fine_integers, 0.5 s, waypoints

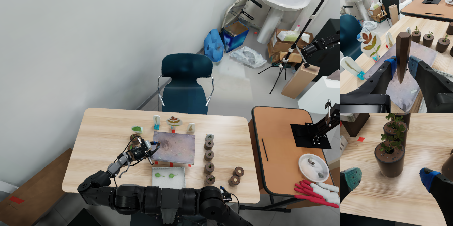R 144 -256 66, 91 12 -41, 12 -99 -2, 88. L 312 73 260, 55 -79 -27, -83 -54 -13, 17. Camera -124 15 1309, 52 0 -85, 4 -100 2
14362,-25630,6638,-25640,-1416,-16629,8778,31239,7259,26024,18582,-11296,15166,1725

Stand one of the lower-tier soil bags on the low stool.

11144,-32809,7283,-26765,1036,-17119,8818,31240,7241,26029,18579,-11303,15169,0
